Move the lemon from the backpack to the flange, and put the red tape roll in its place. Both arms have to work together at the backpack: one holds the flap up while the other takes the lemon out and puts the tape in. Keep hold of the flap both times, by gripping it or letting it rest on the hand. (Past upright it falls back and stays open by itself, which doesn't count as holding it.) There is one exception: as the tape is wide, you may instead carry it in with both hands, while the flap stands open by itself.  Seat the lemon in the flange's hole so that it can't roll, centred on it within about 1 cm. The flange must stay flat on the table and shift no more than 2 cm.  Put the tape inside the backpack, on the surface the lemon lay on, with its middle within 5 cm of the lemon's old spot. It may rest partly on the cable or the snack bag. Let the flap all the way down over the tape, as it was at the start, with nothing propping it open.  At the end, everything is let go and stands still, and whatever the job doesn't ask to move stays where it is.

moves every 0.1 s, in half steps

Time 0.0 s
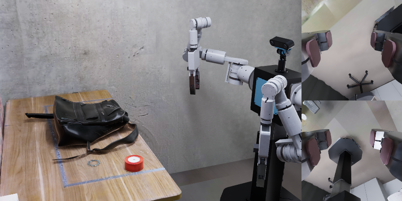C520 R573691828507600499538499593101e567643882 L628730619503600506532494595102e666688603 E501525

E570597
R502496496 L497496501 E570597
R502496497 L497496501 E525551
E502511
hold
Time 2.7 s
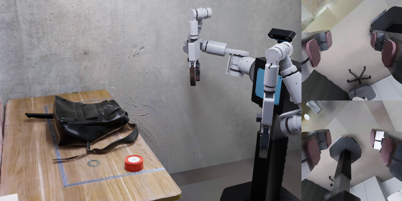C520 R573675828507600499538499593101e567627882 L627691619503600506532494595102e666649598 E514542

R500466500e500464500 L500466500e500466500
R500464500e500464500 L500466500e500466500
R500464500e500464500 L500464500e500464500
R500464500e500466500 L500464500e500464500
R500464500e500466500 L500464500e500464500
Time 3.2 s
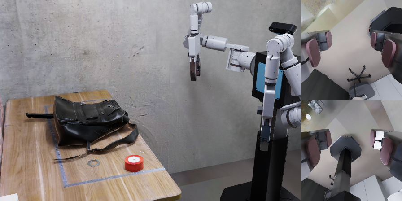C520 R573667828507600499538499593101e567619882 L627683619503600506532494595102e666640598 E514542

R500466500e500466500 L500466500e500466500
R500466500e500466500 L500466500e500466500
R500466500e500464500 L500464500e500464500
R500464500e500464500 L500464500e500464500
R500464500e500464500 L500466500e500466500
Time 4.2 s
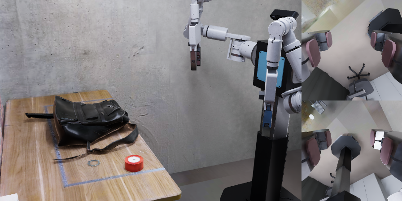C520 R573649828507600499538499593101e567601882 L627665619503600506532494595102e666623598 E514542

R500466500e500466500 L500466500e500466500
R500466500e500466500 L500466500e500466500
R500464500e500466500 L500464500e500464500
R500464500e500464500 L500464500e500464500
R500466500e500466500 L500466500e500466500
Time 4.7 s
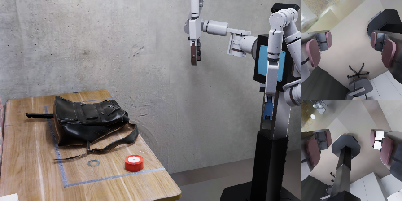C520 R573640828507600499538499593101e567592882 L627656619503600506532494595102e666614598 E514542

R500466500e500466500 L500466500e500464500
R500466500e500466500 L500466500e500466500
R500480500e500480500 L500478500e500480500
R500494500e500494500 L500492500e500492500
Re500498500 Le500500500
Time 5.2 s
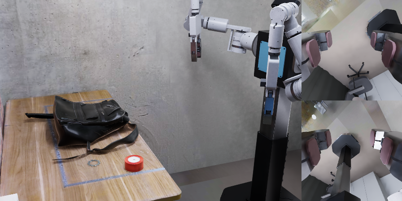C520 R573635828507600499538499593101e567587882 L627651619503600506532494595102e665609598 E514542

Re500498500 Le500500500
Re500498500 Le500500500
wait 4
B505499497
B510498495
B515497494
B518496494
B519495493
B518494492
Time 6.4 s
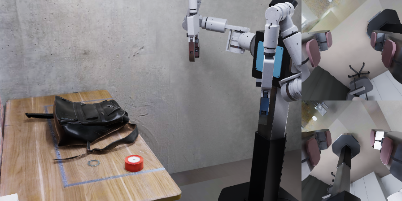C520 R570635828507600499539499592101e564587883 L622651618503600506533494594102e660609597 E514542

B518494492
B518494492
B519495492
B519495492
B519495492
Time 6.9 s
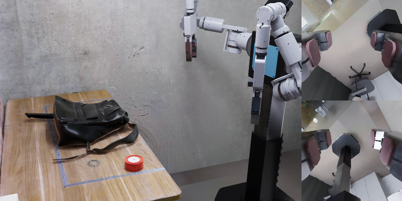C520 R565635829507600498540499592101e560587884 L613651619503600506534494594102e651609597 E514542

B519495492
B519495492
B519495492
B518495492
B518495492
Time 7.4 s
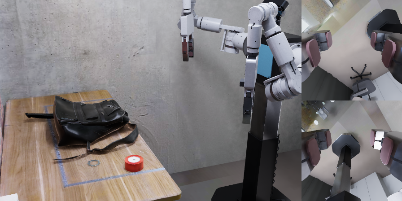C520 R560635830507600498542499591101e556587885 L605651619503600505536494593102e642609597 E514542

B518494492
B519494492
B519494492
B519495492
B519495492
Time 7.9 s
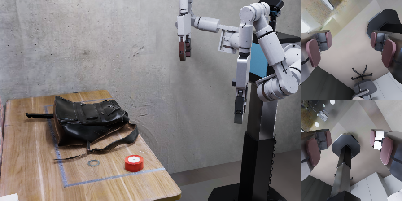C520 R555635832507600498543499590101e553587886 L597651619503600505538494592102e634609597 E514542

B519495492
B519495492
B519495492
B518495492
B518495492
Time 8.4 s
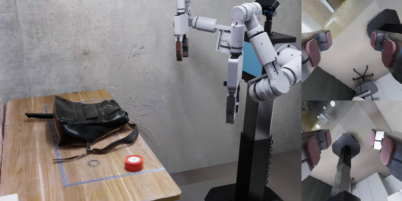C520 R551635833507600498545499589101e549587888 L588651620503600505539494592102e625609596 E514542

B518495492
B519495492
B519494492
B519494492
B519494492
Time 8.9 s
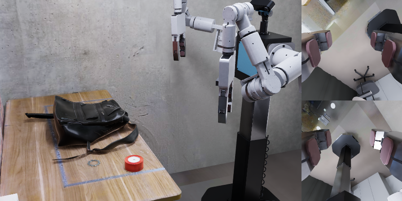C520 R546635834507600498546499589101e545587889 L580651621504600505541494591102e616609597 E514542

B519495492
B519495492
B519495492
B519495492
B518495492
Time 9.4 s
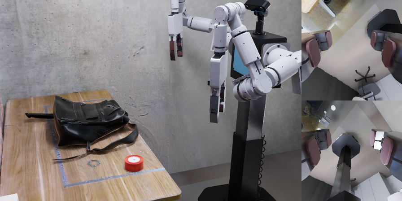C520 R541635836507600498548499588101e541587891 L572651622504600505542494590102e607609597 E514542

B518495492
B518495492
B519495492
B519495492
B519495492
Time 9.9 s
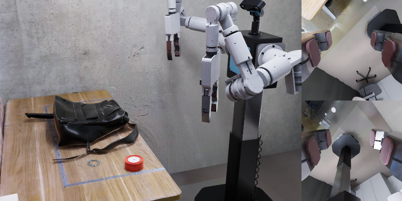C520 R537635837507600498549499587101e538587892 L563651623504600505544494590102e599609597 E514542

B519495492
B519494492
B519494492
B519494492
B519495492
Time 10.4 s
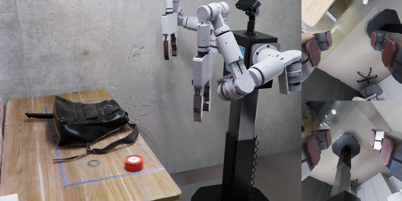C520 R532635839507600498551499586101e534587894 L555651624504600505545494589102e590609598 E514542

B519495492
B519495492
B519495492
B519495492
B518495492
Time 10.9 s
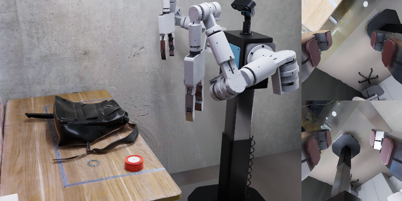C520 R527635841507600498552499585101e530587896 L547651625504600505547494588102e581609599 E514542

B518495492
B518495492
B519495492
B519495492
B519495492
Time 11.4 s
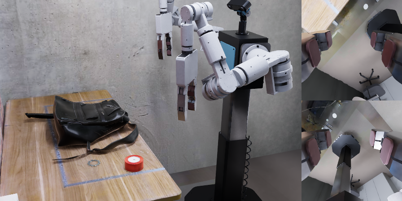C520 R523635843507600497554499584101e527587897 L539651627504600505548494587102e573609600 E514542

B519495492
B519495492
B519495492
B519495492
B519495492
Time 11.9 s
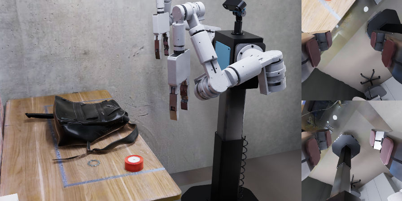C520 R518635844507600497555499583101e523587899 L530651628504600505550494586102e564609601 E514542

B519495492
B519494492
B519494492
B519495492
B519495492
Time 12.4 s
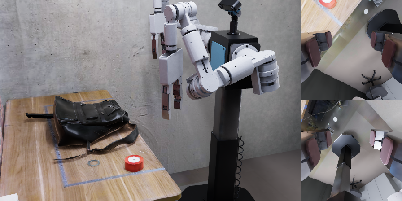C520 R514635846507600497556499583101e519587901 L522651630504600505551494586102e555609602 E514542

B519495492
B519495492
B519495492
B519495492
B519495492
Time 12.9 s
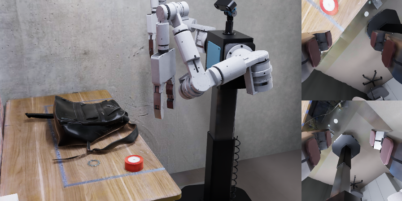C520 R509635848507600497558499582101e516587903 L514651632504600505553494585102e547609603 E514542

B519495492
B514496494
B509497496
hold
hold
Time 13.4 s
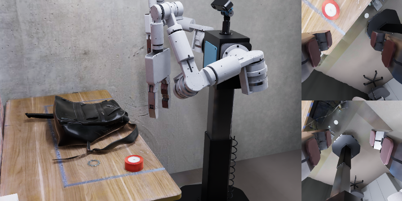C520 R506635850507600497559499581101e514588904 L509651634504600505554494584102e541609604 E514542

hold
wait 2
R505508478497508492500 L491502505501500503500
R507520457492516484500 L485504511503500503500
R511528435485522474500 L481504516504502506500
R516532418481526468500e500530511 L479504520504502506500e507496488
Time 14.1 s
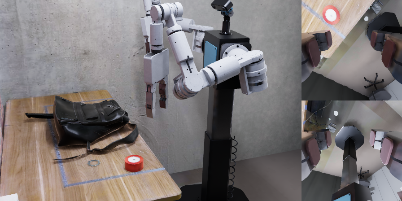C520 R509639838520597486569497573101e512592904 L505652637501600507555494584102e541610605 E514542

R516530412480530464500e500534511 L476506521504502506500e508496486
R515528411480536459500 L474506517503502508500
R511522409480536459500 L469506522504502510500
R507518414482536460500 L467508528506502511500
R502512416484536461500 L464510531506502511500
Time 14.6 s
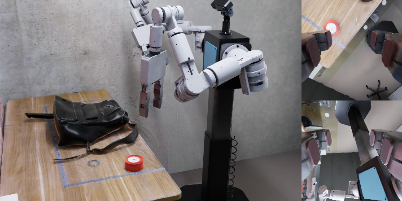C520 R511645813543580458585480549101e512604906 L497654643492599512557495582102e541612604 E514542

R496510419484536459500 L462510530506502511500
R489508420484536459500 L461510532506502511500
R486506423486536460500 L459510533506502511500e489532521
R480506427488536461500 L460510534508502512500e488536525
R472506432489536459500 L461510536508504512500
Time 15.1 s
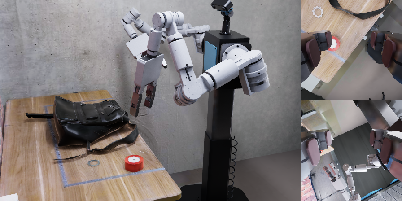C520 R507646791549553431584451523101e516617910 L485656652481596518559496581102e540620607 E514542

R466508436489538459500 L460510534506504511500
R460510438489538459500 L459510533506502511500
R455516445489536459500 L459510531508502512500
R452520448491536459500 L461512532508502512500e496538520
R448524453491538459500 L463512532507502509500e495538524
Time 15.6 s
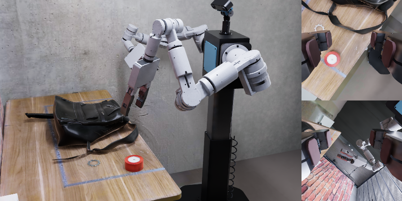C520 R494649774536527411564423502101e523628917 L474659660471592525561498579102e540628610 E514542

R443528455491538459500 L464510535507504509500
R440536462493538458500 L466510529506502511500
R439542469493538458500 L468510526505502509500
R439550475492536460500 L471508523505502509500
R438554477492536460500 L476506521505502509500
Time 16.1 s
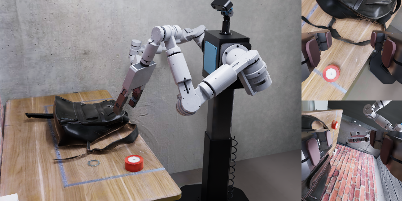C520 R476658764507510401528404492101e533636923 L465661668463587531563499578102e540635612 E514542

R442556483494536461500 L480508518504502506500e500522517
R448558490497534464500 L481506516502500505500e496520520
R461550495497526471500 L484504517503500503500
R472542499496520479500 L486504514503502503500
R486524498497510490500 L493502506
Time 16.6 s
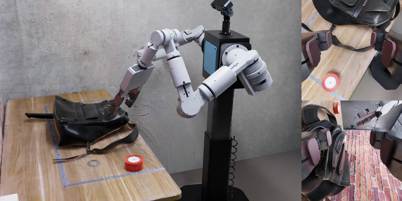C520 R464671762484507402500400493101e539640926 L460662672459585534564500577102e541639615 E514542

R500508500e496494500
Re496490500
hold
hold
hold
R483514500
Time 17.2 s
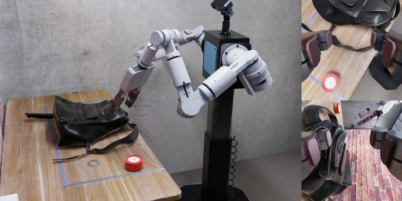C520 R464672763483508402499400493101e538640925 L460662672459585534564500577102e541639615 E514542

R467530497498500499500
R459536494
R456536491498498499500
R457522483
R458508475
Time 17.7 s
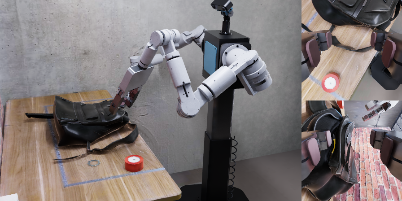C520 R452681761484507402498400493101e533647917 L460662672459585534564500577102e540639615 E514542

R470498479
R478492485
R487478490
R490464494
R488464497
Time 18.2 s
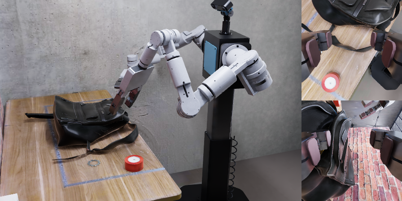C520 R448676757485506401498400494101e528646913 L460662672459585534564500577102e541639615 E514542

R486468497
R474470494
R466470493
R463460491501502498500
R463450491500504494500
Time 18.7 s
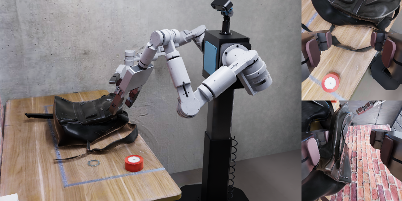C520 R441668756484507402496400493101e524641911 L460662672459585534564500577102e540639615 E514542

R464436488504508489500
R464426488506510485500
R464420483507510483500
R454420481510512480500
R448424479509512482500
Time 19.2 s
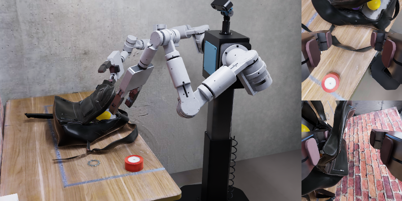C520 R428648752475517405476403489101e517621910 L460662672459585534564500577102e540639615 E514542

R441426476509512482500
R439438475511512483500
R439444475510510485500
R446458478510508487500
R452468481508508490500
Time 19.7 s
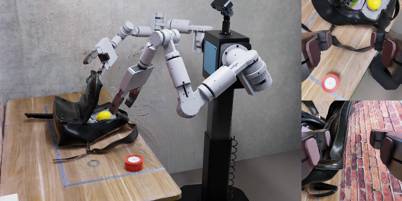C520 R411634747468530410460410484101e510600899 L460662672459585534564500577102e540639615 E514542

R463478485506506491500
R473482487505504493500
R486490492
R497496497
hold
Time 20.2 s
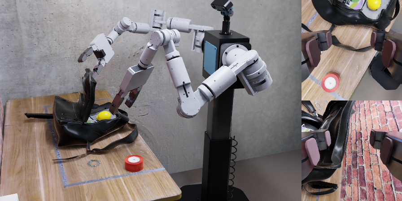C520 R407631744467533412456412483101e507594892 L460662672459585534564500577102e540639616 E514542

hold
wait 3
L495504524502490501500
L491506548503482499500
L487510575503478497500
L478510590505472498500
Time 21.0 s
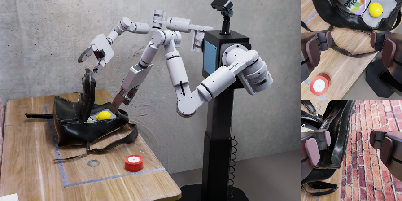C520 R407631744468533412456412483101e507594892 L457664682455585529550497587102e538641625 E514542

L480512606507468499500
L485512617507464499500
L491516622505464498500e479508619
L498518622505464498500e485502617
L483530616504472500500
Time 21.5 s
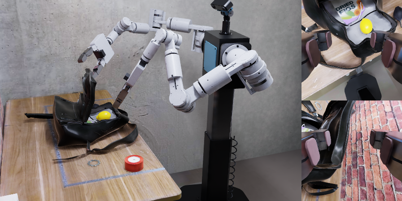C520 R407631744468533412456412483101e507594892 L452668713448584517516490598102e532643651 E514542

L466542605503478499500
L462550582503484499500
L460552561503492499500e496490516
L467546538e493486495
L471536518
